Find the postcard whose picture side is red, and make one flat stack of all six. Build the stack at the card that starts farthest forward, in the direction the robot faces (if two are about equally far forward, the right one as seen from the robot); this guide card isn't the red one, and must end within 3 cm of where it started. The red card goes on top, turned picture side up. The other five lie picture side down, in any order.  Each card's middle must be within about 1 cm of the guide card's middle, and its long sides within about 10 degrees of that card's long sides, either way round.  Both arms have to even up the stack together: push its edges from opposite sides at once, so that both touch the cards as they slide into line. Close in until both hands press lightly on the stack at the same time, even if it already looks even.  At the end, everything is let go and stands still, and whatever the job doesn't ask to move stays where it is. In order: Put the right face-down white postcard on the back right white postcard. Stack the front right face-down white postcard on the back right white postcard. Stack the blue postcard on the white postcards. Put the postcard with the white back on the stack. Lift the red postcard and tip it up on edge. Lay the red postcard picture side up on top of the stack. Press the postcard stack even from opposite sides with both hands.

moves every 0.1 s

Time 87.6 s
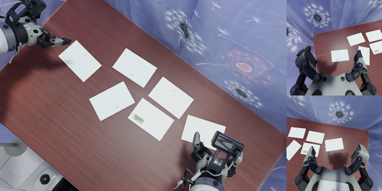C579 R557691258535559573589502455121e496685151 L443684343564557552563501422121e385681241

R498504496502499503500 L507509490497501505500
R496508491504498507500 L513517481494501509500
R496512486504499509500 L519519475494502511500
R496513485504499509500 L520519475494502511500e495499503
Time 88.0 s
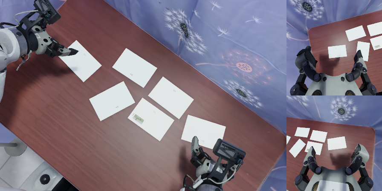C579 R555693255527557577590514458121e494684147 L447691336556569547562503422121e386681241

R496512487504498509500 L519517477494503510500e491498507
R496513486504498509500 L516520476494503511493
R496513485504499509500 L517520476493502511493
R496514486504499509500 L518518477493503510500e500498511
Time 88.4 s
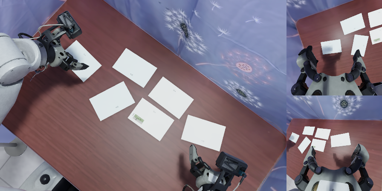C579 R553698250517555582589528463121e490683143 L454699326545581538559504420115e385680244

R496513486504499509500 L519518478494503510500e498497515
R496514485504498509500 L516520477493503511500
R496513486504498509500 L517519477493503510500
R497513486503499509500 L513520479495504512495
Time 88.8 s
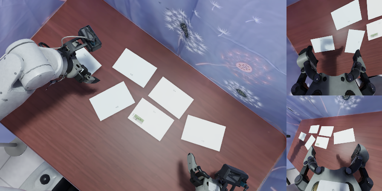C579 R551702246508550586585542468121e488682139 L461707316534590527557503418114e379675257

R496513486504498509500 L515521477494504512495e483467563
R496513486503498509500 L513519480494504512500e496468556
R497514486503499509500 L512518483495504512500
R496513486504498509500 L515520480494503511500
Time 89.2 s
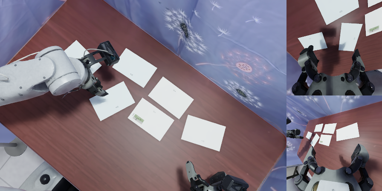C579 R549706241498545589580555474121e487681137 L467716307520597516553503415110e379665277

R496513486503498509500 L515520480494503511500e525477533
R497513486503498508500 L513520482494503510500e528481526
R497511488503498507500 L512519486495503509500
R497511489502498507500 L512518485495502508500
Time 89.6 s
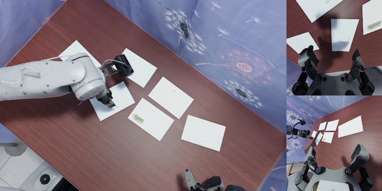C579 R547710236491539592574565480121e488680134 L472724299507600507550502413110e389659285

R497508491502499506500 L511515486495502506500
R499506494500500503500 L506509493498501503500
R499505495500499502500 L503508496499500502500e508491508
R499504496501499503500 L503510497e507489509
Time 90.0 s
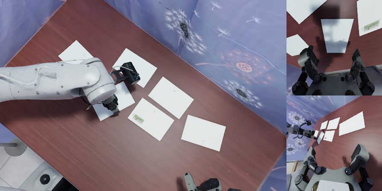C579 R546711234488537592570569482121e489680133 L475729295503600503549501413110e395658287

R499505496 L501510501500501502500
R499504496501499502500 L500508500
R499503496 L502507497
R500503496500500502500 L502507497499500501500e506490508
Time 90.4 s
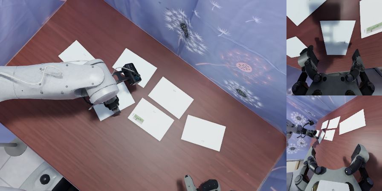C579 R546713233486535593569571484121e489679133 L475732294501600502548501413110e397656288

R499502497 L501508497e507487510
R499503497500499502500 L500506502500501502500
R499503498 L499503502
R500502499
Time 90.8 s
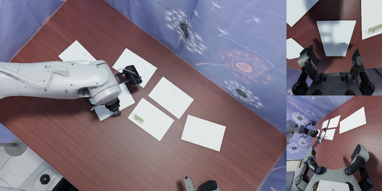C579 R546713232485535593567572484121e490679133 L475734294500600501548501412110e399654290

Le501495504
Le501495504
hold
hold
